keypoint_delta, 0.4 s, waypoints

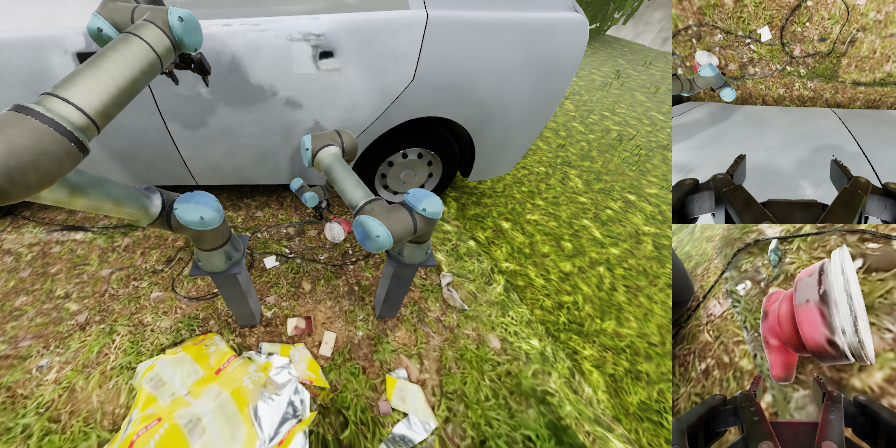R -9 1170 1129, 55 83 5, -47 36 -80, 56. L -446 348 911, -3 89 45, -100 0 -7, 88. Camera 1248, 2 74 67, 100 -3 0

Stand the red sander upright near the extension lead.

R535540504498502497503499504
